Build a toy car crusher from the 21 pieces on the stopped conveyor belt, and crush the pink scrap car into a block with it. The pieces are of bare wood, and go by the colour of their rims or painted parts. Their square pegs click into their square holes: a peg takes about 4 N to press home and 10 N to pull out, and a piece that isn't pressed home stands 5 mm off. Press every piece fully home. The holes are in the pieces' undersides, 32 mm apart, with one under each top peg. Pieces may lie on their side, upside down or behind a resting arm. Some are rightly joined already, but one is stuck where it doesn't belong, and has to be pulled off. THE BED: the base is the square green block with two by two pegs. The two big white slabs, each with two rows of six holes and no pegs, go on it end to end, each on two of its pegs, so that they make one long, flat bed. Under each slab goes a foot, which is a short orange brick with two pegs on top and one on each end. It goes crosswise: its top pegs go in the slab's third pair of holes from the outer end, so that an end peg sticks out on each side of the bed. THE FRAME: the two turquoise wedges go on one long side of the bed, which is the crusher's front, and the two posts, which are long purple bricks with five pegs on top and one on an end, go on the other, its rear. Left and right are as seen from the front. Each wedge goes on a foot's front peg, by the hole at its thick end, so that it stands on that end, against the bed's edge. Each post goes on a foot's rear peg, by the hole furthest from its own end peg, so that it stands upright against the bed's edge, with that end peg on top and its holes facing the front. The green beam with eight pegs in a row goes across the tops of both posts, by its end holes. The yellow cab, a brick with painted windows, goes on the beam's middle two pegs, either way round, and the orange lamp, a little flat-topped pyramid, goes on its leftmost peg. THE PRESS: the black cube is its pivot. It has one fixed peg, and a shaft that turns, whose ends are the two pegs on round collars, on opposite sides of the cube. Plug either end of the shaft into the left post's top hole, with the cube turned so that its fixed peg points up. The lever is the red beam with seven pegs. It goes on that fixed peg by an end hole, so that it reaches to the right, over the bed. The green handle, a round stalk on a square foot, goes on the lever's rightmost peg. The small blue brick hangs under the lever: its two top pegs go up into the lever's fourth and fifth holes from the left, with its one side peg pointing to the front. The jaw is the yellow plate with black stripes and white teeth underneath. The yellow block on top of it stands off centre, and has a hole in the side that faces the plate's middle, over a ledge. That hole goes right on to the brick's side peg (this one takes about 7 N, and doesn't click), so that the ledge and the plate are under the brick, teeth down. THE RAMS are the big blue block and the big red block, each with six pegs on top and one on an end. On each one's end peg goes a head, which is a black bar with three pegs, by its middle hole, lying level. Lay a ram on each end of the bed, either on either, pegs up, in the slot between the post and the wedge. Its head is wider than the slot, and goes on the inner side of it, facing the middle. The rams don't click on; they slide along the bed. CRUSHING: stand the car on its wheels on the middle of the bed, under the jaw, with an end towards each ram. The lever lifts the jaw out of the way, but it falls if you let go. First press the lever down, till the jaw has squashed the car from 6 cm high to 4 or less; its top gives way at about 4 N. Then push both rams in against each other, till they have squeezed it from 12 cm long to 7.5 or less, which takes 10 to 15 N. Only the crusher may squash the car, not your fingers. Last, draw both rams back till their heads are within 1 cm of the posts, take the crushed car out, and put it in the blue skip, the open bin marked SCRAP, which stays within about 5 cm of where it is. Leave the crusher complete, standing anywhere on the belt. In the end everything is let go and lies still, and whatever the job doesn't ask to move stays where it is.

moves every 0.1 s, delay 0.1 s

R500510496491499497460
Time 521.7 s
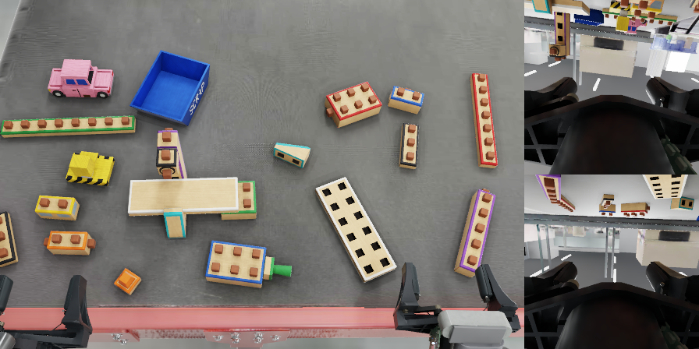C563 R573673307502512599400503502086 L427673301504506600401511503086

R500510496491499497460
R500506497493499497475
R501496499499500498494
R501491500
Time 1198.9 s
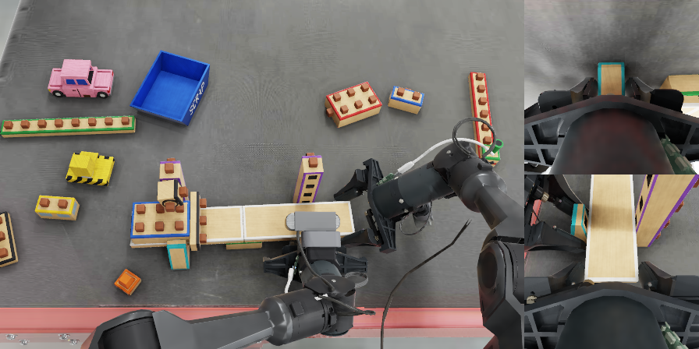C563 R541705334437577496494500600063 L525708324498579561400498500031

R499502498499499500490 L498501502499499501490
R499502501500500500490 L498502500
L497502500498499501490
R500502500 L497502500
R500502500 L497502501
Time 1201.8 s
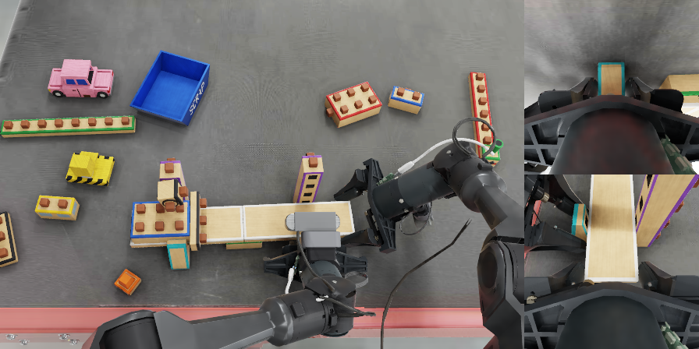C563 R541705334437577496494500600063 L525708324498578562400498499031

R499502499500500500490 L499501499498500500490
R499502501 L499502498
R500501505501501500490 L500503494497500500490
R501501507502502500490 L500505492496500500490
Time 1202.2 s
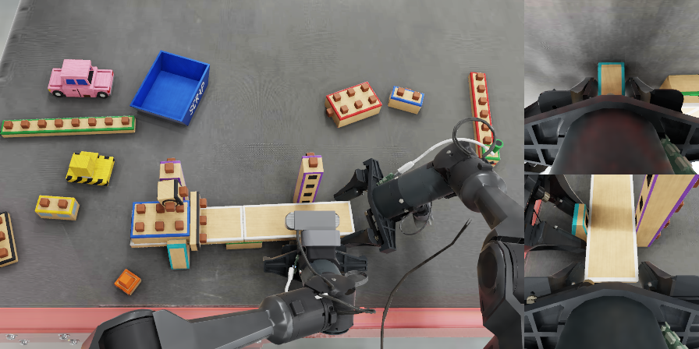C563 R541705334437577496494500600063 L525708324498579561400499499031

R501501507503502499490 L500505492497500500490
R501501508503503499490 L500505493
R501501509503503499490 L500505493
R501501506502502500490 L499504497
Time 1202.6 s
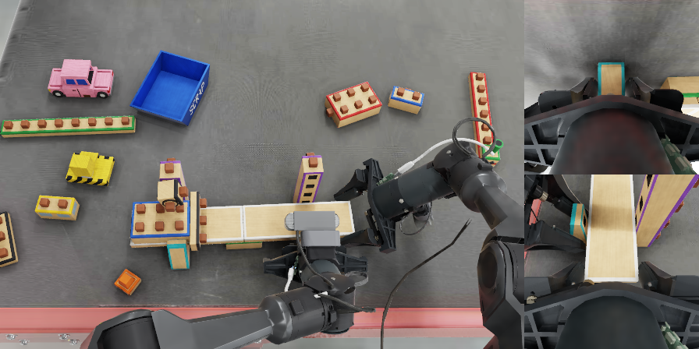C563 R541705334437577496494500600063 L525708323498580560400499499031

R500501502501501500490 L497503500500500501490
R500502501500500500490 L497502501
R500502501 L497502501
R500502500 L498501502501500502490
R500502500 L498501502
R500502500 L498501501
R500502500 L498501501
R500502500 L499501501
R500502500 L499501502
R500502500 L499501502
R500502500 L499501501
R500502500 L499501501
R500502500 L499501501
R500502500 L499501502
R500502500 L499501502
R500502500 L499501501
R500502500
R500502500 L499501502501500501518
R500502500 L499501502501500501518
R500502500 L499501501501500501515
R500502500
R500502500 L500500498
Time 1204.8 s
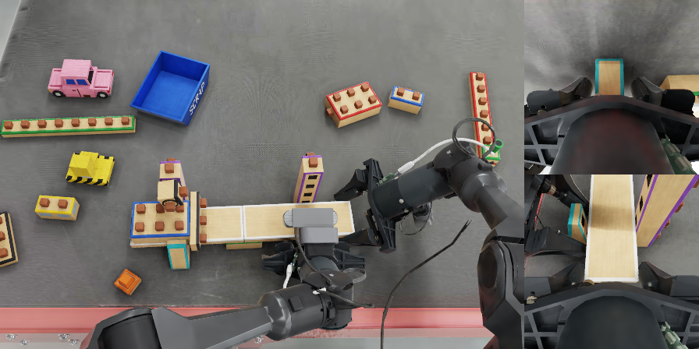C563 R541705334437577496494500600063 L525708325498580560400499498048

R500502500 L500500498
R500502500 L500500498
R500502500 L500500497
R500502500 L500500497
R500502500 L500500498
R500502500 L500500498
R500502500 L500501498
R500502500 L500500498
R500502500 L500500498
R500502500 L500499498
R500502500 L500499498
R500502500 L500501496
R500502500 L500502494
R500502500 L500502494
R500502500 L499502495
R500502500 L498502496
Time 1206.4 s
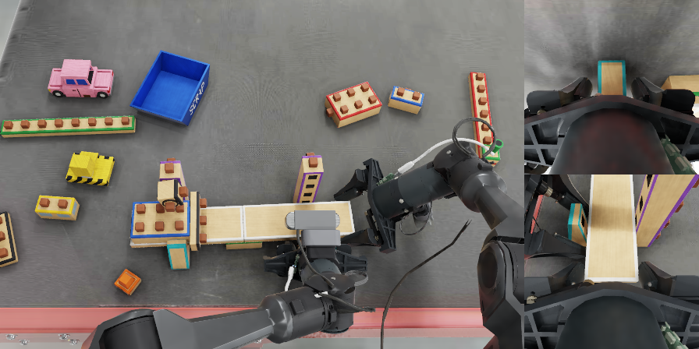C563 R541705334437577496494500600063 L525708324498580561400498499048

R500502500 L497502497
R500502500 L497502498
R500502500 L498500499
R500502500
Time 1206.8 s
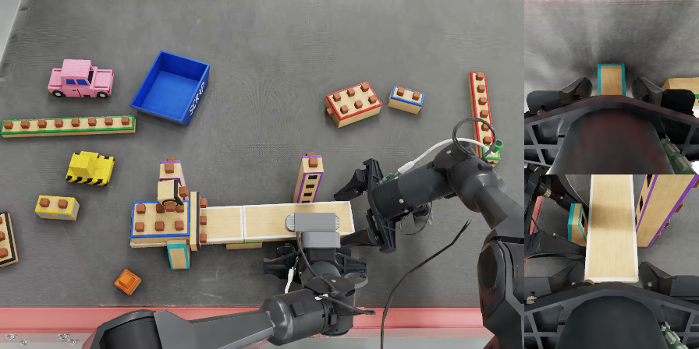C563 R541705334437577496494500600063 L525709323498580560400498499048

R500502500
R500502500
R500502500
R500502500
R500502500
R500502500
R500502500 L499500497498498499500
R500502500 L499500494496496499500
R500502500 L500500494496496499500
R500502500 L501499495497497499500
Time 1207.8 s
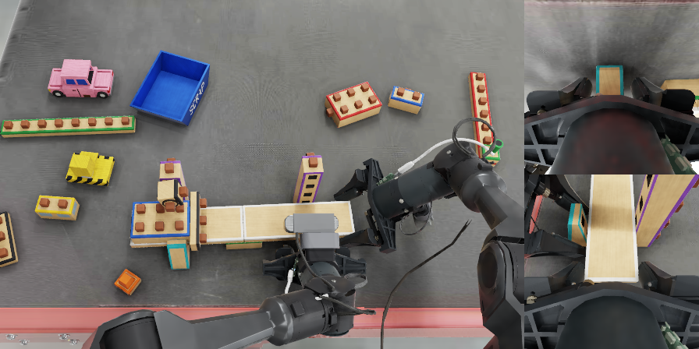C563 R541705334437577496494500600063 L525709322496581559400498497048

R500502500 L502499497
R500502500 L502500498
R500502500 L502500499
R500502500 L502501499
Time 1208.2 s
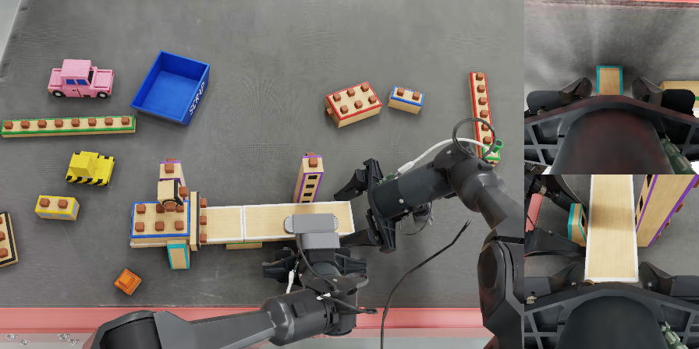C563 R541705334437577496494500600063 L525708322496581558400498496048

R500502500 L502501499
R500502500 L502501499
R500502500 L502501499
R500502500 L502501499
R500502500
R500502500
R500502500
R500502500
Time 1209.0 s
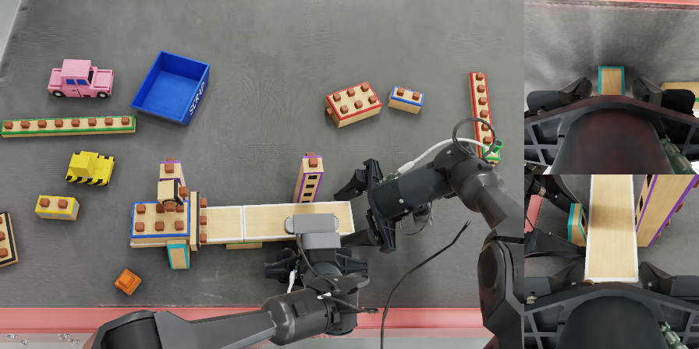C563 R541705334437577496494500600063 L525709322496582558400499495048

R500502500
R500502500
R500502500 L500500500500500500460
R500502500 L500500500501500500460
R500502500 L500500500501500500467
R500502500 L499500500500500500470
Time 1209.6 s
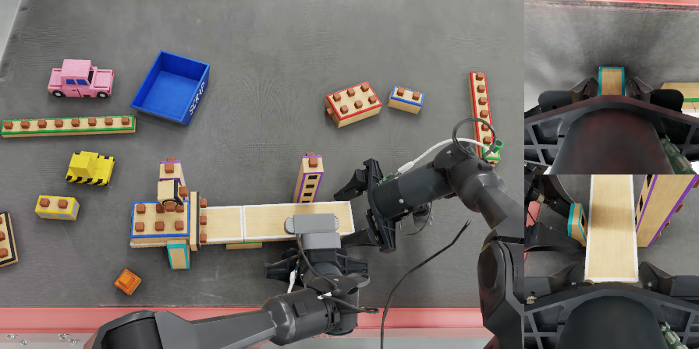C563 R541705334437577496494500600063 L525709322496582558400499495031

R500502500 L499500500500500500470
R500502500 L499500500500500500470
R500502500
R500502500
R500502500
R500502500
R500502500
R500502500
R500502500
R500502500
R500502500
R499503494498498500490 L498497509502500501490
R499504488496496500490 L496495518504501501490
R498504481494494500490 L494491524506501502490
R497504474491492501490 L493488529508500502490
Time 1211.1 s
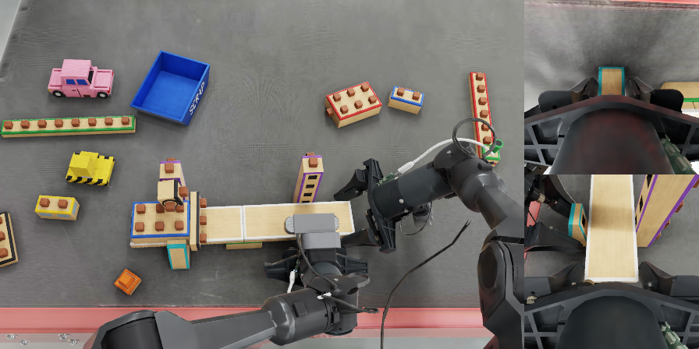C563 R541705334437577496494500600063 L525709322497581558400499496031

R498506472491491500490 L492485533510500502490
R499508470490491499490 L491482537511500502490
R499508471490491500490 L491483536510500502490
R499507471491491500490 L491483534509499502490
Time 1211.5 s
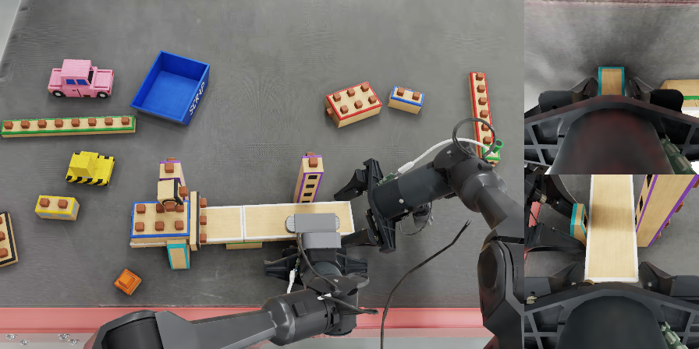C563 R541705334437577496494500600063 L525709322497581559400498497031

R498505477493493500490 L494489524506499501490
R497503484495495501490 L496494515502499500490
R498502491497497501490 L498497508500499499490
R499502497499499500490 L500499503498499499490
R499502501500500500490 L501502499497499499490
R499502501
R500501504501501500490 L501503498498499499490
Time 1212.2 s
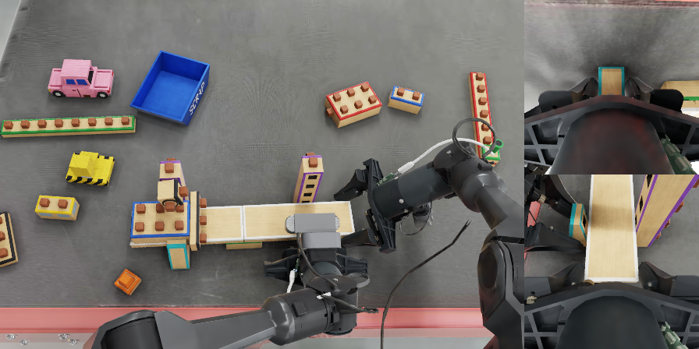C563 R541705334437577496494500600063 L525709322497581558400498497031

R501501507502502499490 L502504495497499499490
R501501508502502499490 L502504495497499499490
R501501508503503499490 L501505496497499499490
R501501509503503499490 L502505495497499499490
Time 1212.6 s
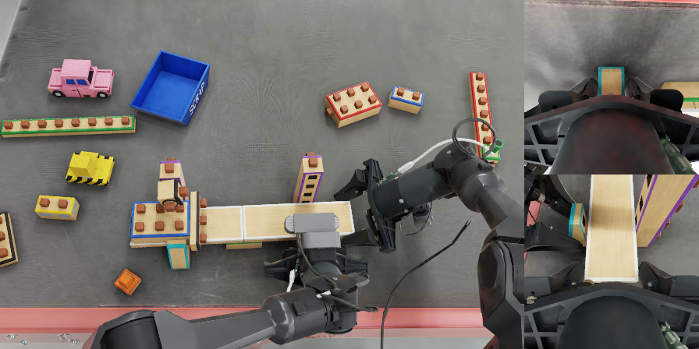C563 R541705334437577496494500600063 L525709322497582557400499496031

R501501506502502499490 L501504499
R500501503501501500490 L500503502499500500490
R500502502500500500490 L500502503
R500502501 L500501504500500500490
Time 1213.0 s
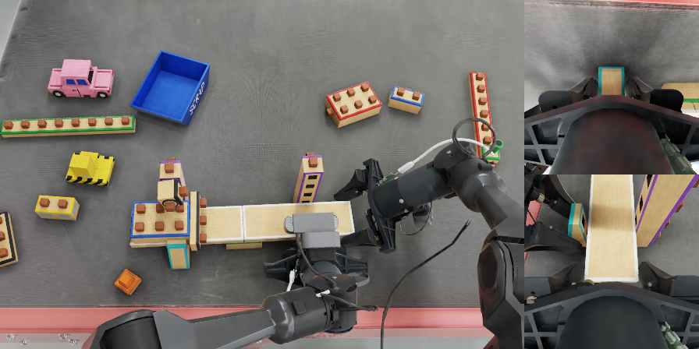C563 R541705334437577496494500600063 L525709322497582557400499496031

R500502500 L499501505501500501490
R500502500 L500501505
R500502500 L500501504
R500502500 L500501504
R500502500 L500501504
R500502500 L500501505
R500502500 L499501505
R500502500 L500501504
R500502500 L500501503
R500502500 L500501503
R500502500 L500501503
R500502500 L500501503
R500502500 L500501503
R500502500 L500501502
R500502500 L500501502
R500502500
R500502500
R500502500
R500502500
R500502500
R500502500
R499503489496496500490 L498496511504500500490
R498505477492493500490 L495491521507500501490
R499507472491491499490 L493486529509500502490
R500510467490490499490 L490481535511500502490
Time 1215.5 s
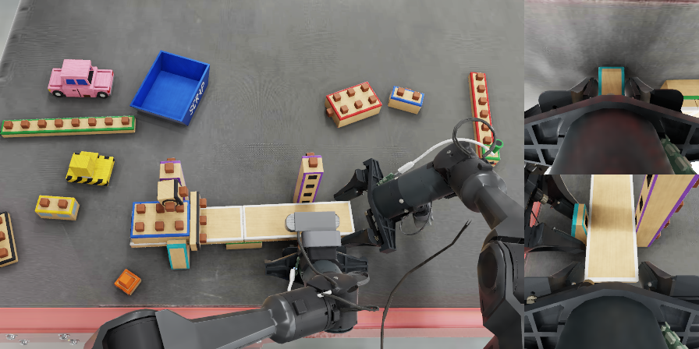C563 R541705334437577497494500600063 L525709323496581559400498496031

R503513463488488497490 L488474540513500502490
R505517459487487496490 L487467547516501503490
R502516459487487497490 L492466547516503501490
R500515459487487497490 L498465547516505499490
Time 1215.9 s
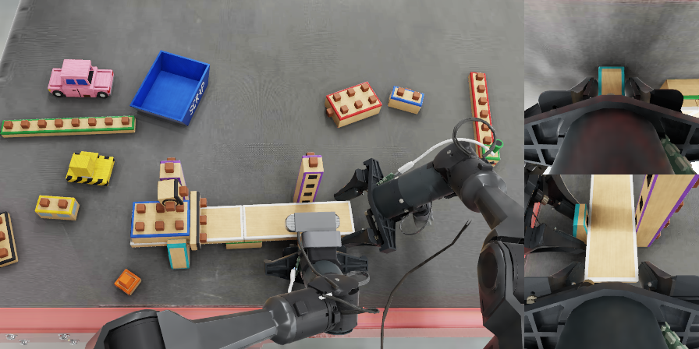C563 R541705334437577497495500600063 L525709323496580560400498496031

R503516457487486496490 L492462548516503501490
R506519455486485495490 L484460549516500503490
R507518456487484495490 L478466547514498505490
R508517456487484496490 L473471546512496506490
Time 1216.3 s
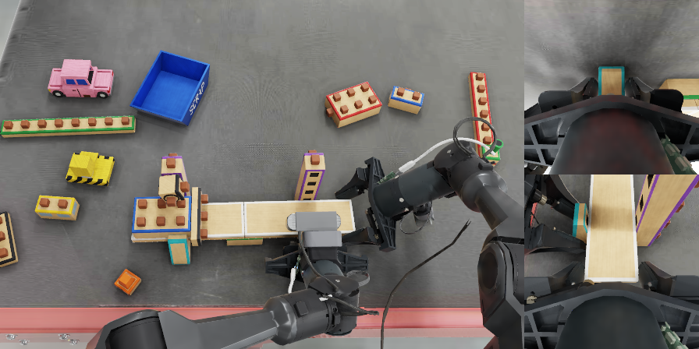C563 R542705335437578498496500600063 L525708324496578562400498497031

R504515457487485497490 L479472543511497505490
R501512459488486498490 L485474541511499503490
R502514457487485498490 L485471543512500503490
R503516456487485497490 L485467544513500502490
R500511462489487499490 L488476533508499502490
R497507468490489501490 L490484524504499501490
R496504471491490502490 L491488518502499501490
R496505470491490502490 L491488518
R496505475492491502490 L493490513501499500490
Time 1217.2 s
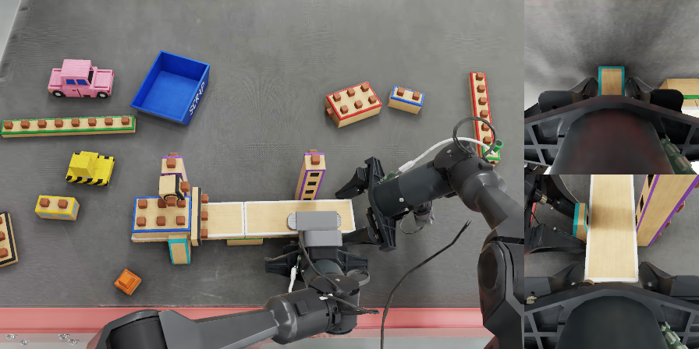C563 R542705335438578498496499600063 L526709325496579562400498497031

R496504480494493502490 L494493508500499500490
R496503483495494502490 L495494505499499500490
R496503485496495502490 L496496503498499499490
R496502488496495502490 L497497500
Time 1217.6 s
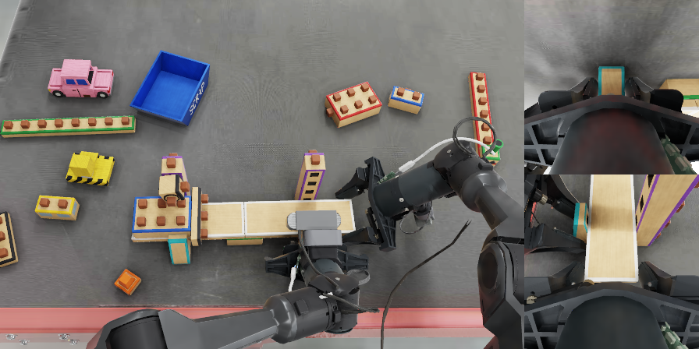C563 R542705335438578498496499600063 L526708325496579561400498497031

R496502489497496502490 L497498498497499499490
R497502492498497502490 L498499496496499499490
R497502495499498501490 L498500494496499499490
R498502497 L499502492496499499490
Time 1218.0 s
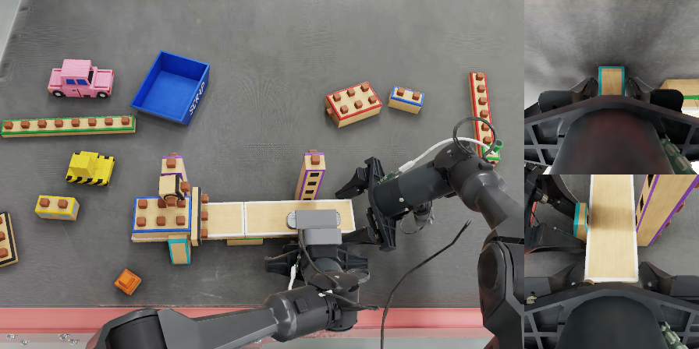C563 R542705335438578498496499600063 L526708325496580560400498497031

R498502497 L499501492496499499490
R498502497 L499501492496499499490
R498502497 L499501492496499499490
R498502497 L499501492497499499490
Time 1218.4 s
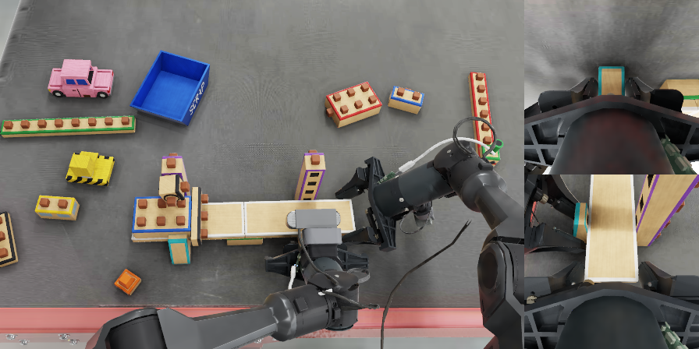C563 R542705335438578498496499600063 L526708325496580560400498497031

R498502496 L499501492497499499490
R498502497 L499501492497499499490
R498502497 L499501493497499499490
R498502497 L499501493497499499490
R498502497 L499501492497499499490
R498502496 L499501492497499499490
R498502496 L499501492497499499490
R498502497 L499501493497499499490
R498502497 L499501493497499499490
R498502497 L498501493497499499490
R498502497500498501523 L498501493497499499525
R498502497499498501523 L499501494497499499525
R498502497499498501518 L499501494497499499520
R498495501 L500498495
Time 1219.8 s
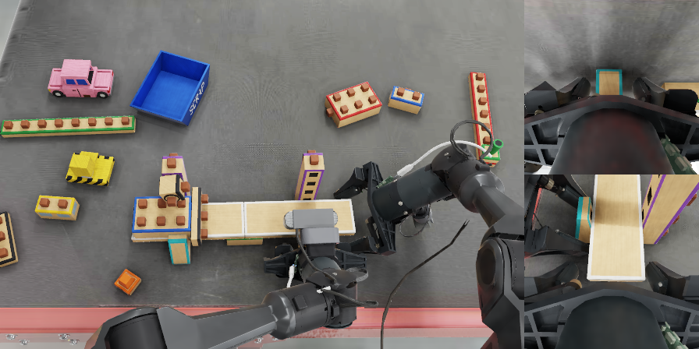C563 R542707333438578495494502600083 L525710324496581558400498495053

R497491503 L501497496
R497491503 L501497496
R497491503 L501497496
R497490503 L501497496
R497490504 L501497496
R497490504 L501497496
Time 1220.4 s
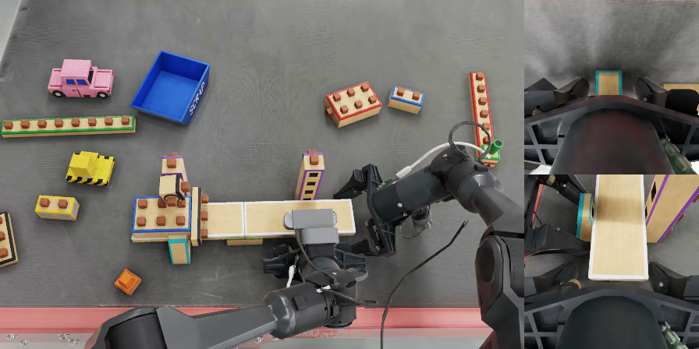C563 R542708333438578494493502600084 L525710324496582557400498495054

R497490504 L501497497
R497490504 L501496497
R497490504 L502496498
R498491503 L502496499
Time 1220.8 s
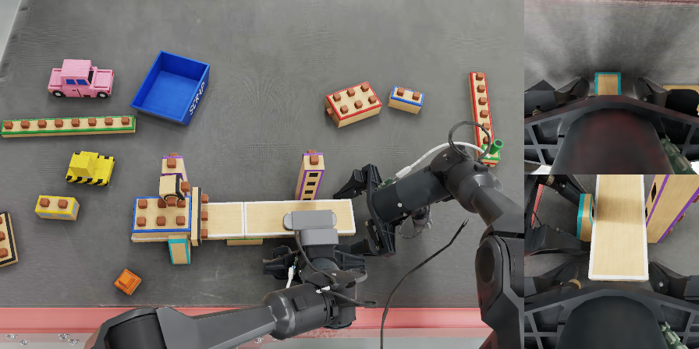C563 R542708333438578494493502600084 L524710323495582557400498495054

R498491503 L502496499
R498492503 L502497499
R498492503 L502497499
R498492502 L502497499
R498492502 L502496499
R498492502 L502497499
R498492502 L501497499
R498492502 L501497499
R498492502 L501497499
R498494502 L501497499
R499496502 L501497499
R500498501 L501497499
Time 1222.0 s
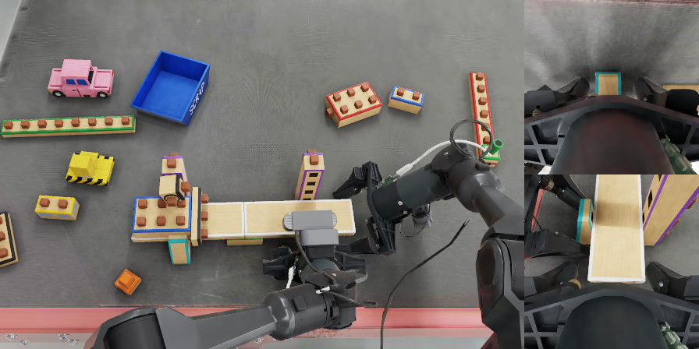C563 R542706334437578495493501600084 L525710323496582557400498495054

L501498500
L501498500
L501498500
L501498500
L501498500
L501498500
L501498500
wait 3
R506495502501501497500 L501493500500504500500
R512491504501502495500 L502487500501507500500
R519487504501502491500 L502480498501510500500
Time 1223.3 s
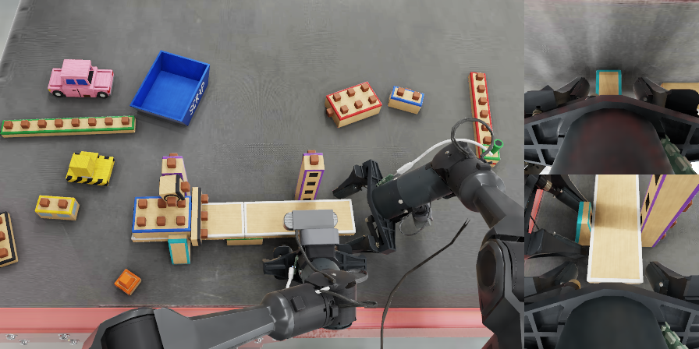C563 R542705334438578496494500600084 L525708323497582557400498497054

R524486502501502487500 L501477497502512499500
R524484507504500486500 L500474495502513499500
R523482512507499486500 L500473494502514499500
R520482522512496488500 L500476494503514500500
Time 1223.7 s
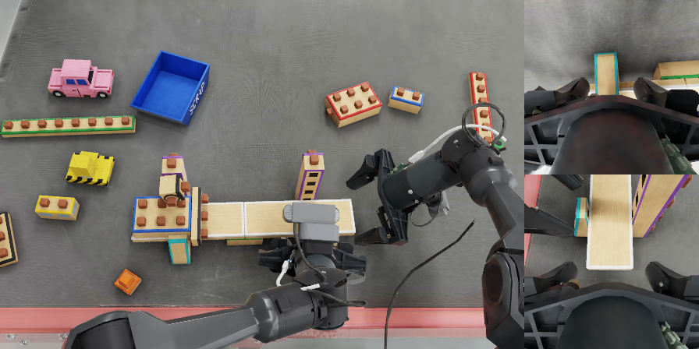C563 R547699337447585500495497600084 L524699322503581559400498508054

R516482528515494489500 L499480495503514500500
R514482535519492490500 L498482496503513499500
R513481540521491490500 L497481498503512498500
R511488531517493492500 L500488500502508498500
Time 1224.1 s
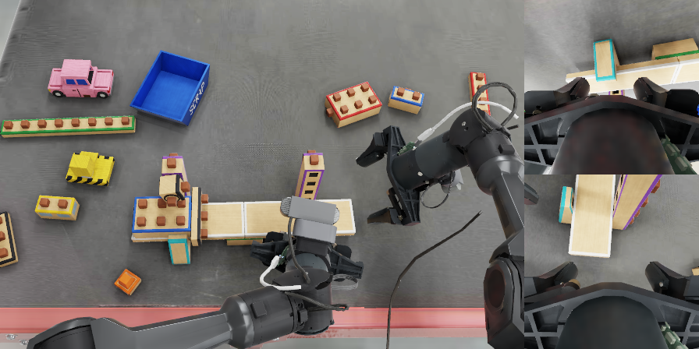C563 R551692345453588509488483598084 L522691320512579560402498522054

R510491528515495492460 L499489505502504497507
R509494527513496492460 L497489508501500496507
R510493530515495491468 L496487510501499495500
R511492532516495491488 L496485511502499495500
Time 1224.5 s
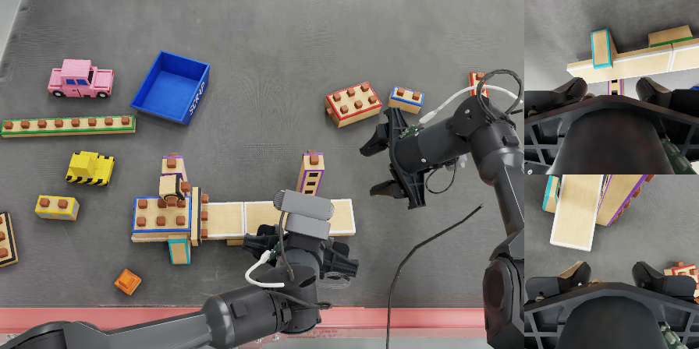C563 R552687352456588518479470593042 L520684321516577562403501524061

R511490535517494491500 L490481515502497494500
R510488538519492490500 L485478520502496493500
R509490533517493491500 L487483518502496494500
R509490533517493490500 L485484520502496495500
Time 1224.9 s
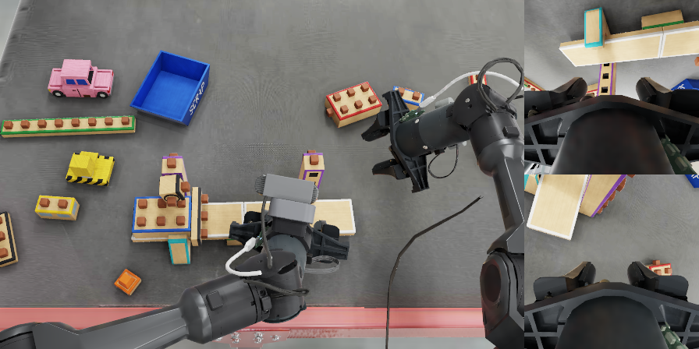C563 R553684359458587525471461587039 L516677325517575564402506520061

R510489534517493489500 L482484522502495495500
R509489533516494490500 L484486520502496496500
R510487533517494489500 L481486522502495496500
R509486534518493489500 L479487523502495496500
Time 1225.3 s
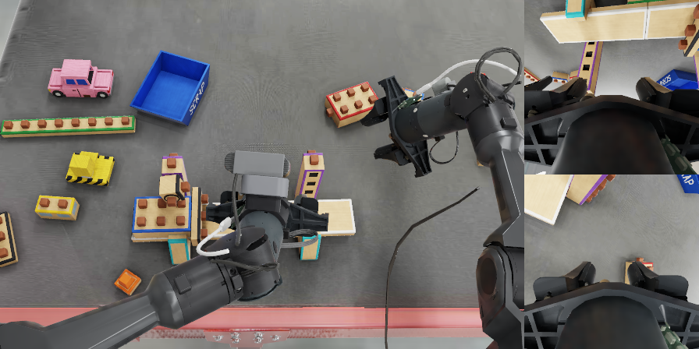C563 R554682366460586532460453578039 L507668331516572568401511512061

R509486534518493489500 L478489522502495496500
R509485534518493489500 L476489523502494496500
R509484534518494489500 L475489523502494497500
R510483534519494489500 L475490523502495497500
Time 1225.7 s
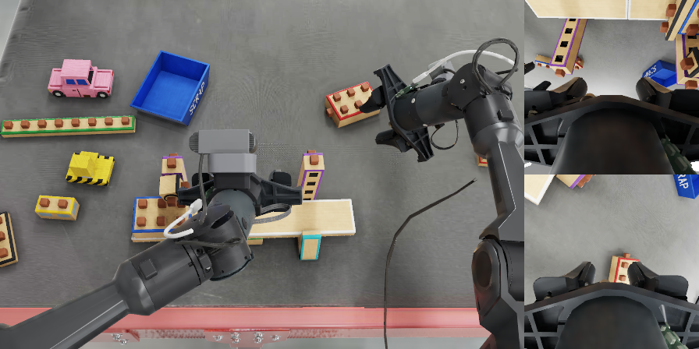C563 R554680372462585536450448569039 L498663337513570570401514505061

R509483535519494488500 L473491523502495497500
R509482535519494488500 L471492523502494498500
R509481535519494488500 L471492524502494498500
R509483529516496490500 L484497518502497498500
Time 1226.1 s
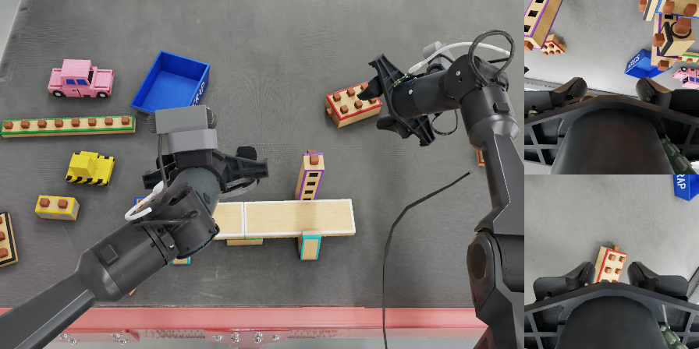C563 R554678378463583542441445558039 L486658342508568573401517496061

R509481529517496490500 L482499516501497499500
R509480530518496490500 L478499517501497499500
R509478533520495489500 L471497520502495499500
R508479529517497490500 L481499517502497499500
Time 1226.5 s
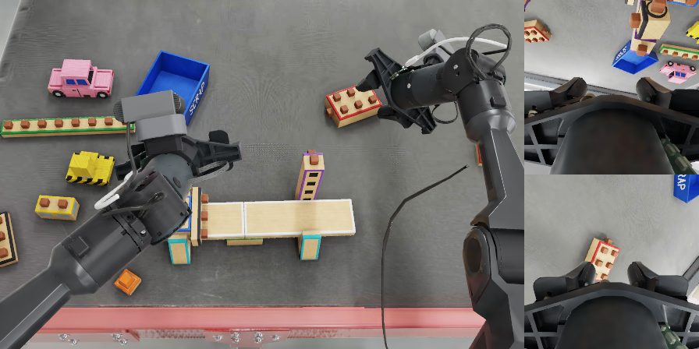C563 R554676382464582545433444549039 L476655345504567574402517489061

R508478529517497490500 L480500516501497499500
R508477531518497489500 L477501516501498500500
R508476533520495488500 L470501518501496500500
R508477529518497490500 L481502516
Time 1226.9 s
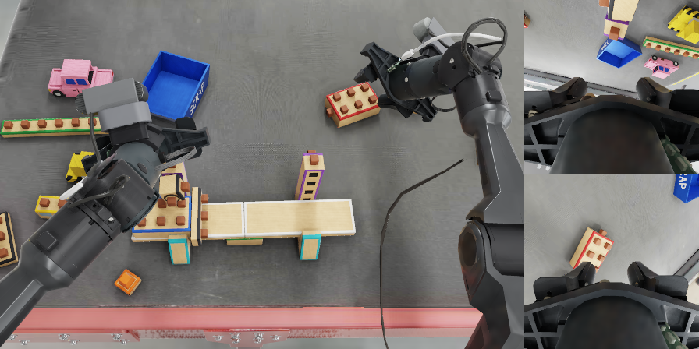C563 R553675387465580549427444540039 L464653348498567574403517482061

R508476529518497490500 L481502515501498500500
R508474530519497489500 L477503514501499500500
R508471532521496488500 L470504515501497500500
R509473528519498490500 L481504514
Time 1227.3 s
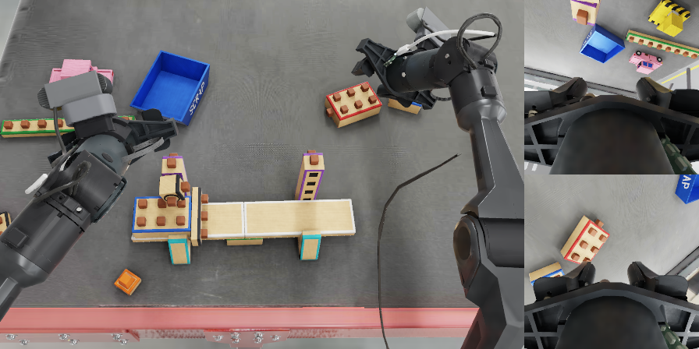C563 R553674391466579552421446530039 L452652349492568573404516476061

R509472529519498489500 L481504514501499500500
R508471530520497489500 L477506513501500501500
R508469532522496487500 L470507513500499501500
R508470528520498490500 L481506514
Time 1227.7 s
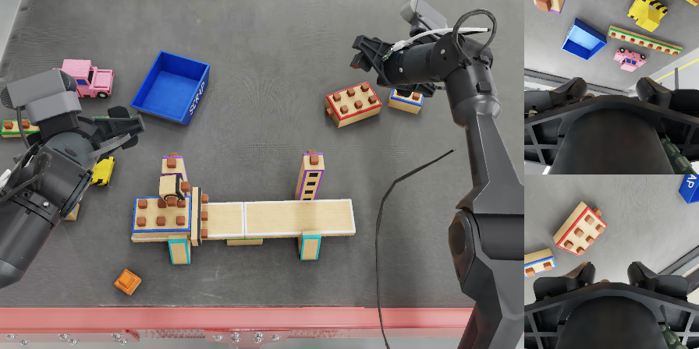C563 R553673396467577555416450520039 L441652348487569572405513470061

R508469528520498490500 L481508512501500500500
R508467529520498489500 L477510511500500501500
R507466532522496487500 L469512510500499501500
R507467527520498490500 L480509512
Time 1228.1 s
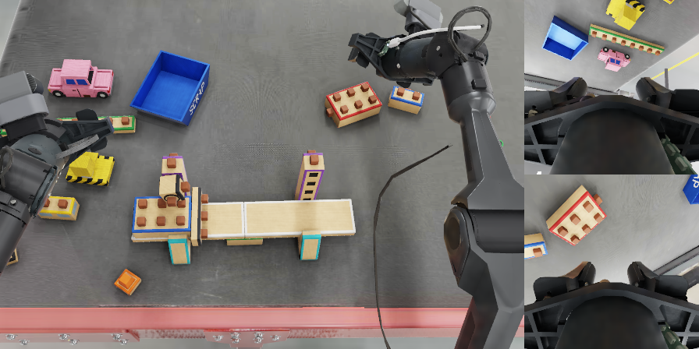C563 R552672400468575558412454510039 L430654347482570569406510466061

R507466527520498489500 L481511510500500500500
R507465528521498489500 L478514508499501501500
R507463531523497487500 L470517506498500501500
R507464526521499490500 L480514509
